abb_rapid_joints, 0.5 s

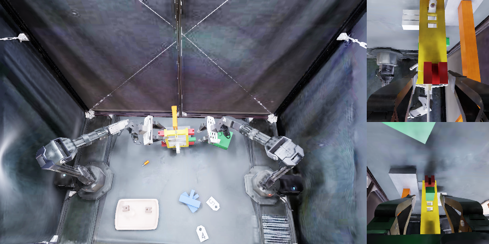R joints -48 3 24 -143 -48 -75, 240 -111 124, -5 55 -84, -100 -10 0, 43. L joints 43 -6 30 127 -36 73, 217 76 198, 7 -77 -64, 100 9 0, 42. Camera -241 -32 1236, 45 1 -89, 2 -100 0
T_ROB_R: MoveAbsJ [-48.4,3.0,23.9,-142.6,-48.1,-75.2], vmax, fine, tool0;
T_ROB_R: g_MoveTo 42.8;
T_ROB_L: MoveAbsJ [42.9,-6.1,29.9,127.1,-36.0,73.3], vmax, fine, tool0;
T_ROB_L: g_MoveTo 41.6;

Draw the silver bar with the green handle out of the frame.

T_ROB_R: MoveAbsJ [-44.4,6.5,23.2,-141.3,-43.4,-73.7], vmax, fine, tool0;
T_ROB_R: g_MoveTo 43.8;
T_ROB_L: g_MoveTo 0.5;
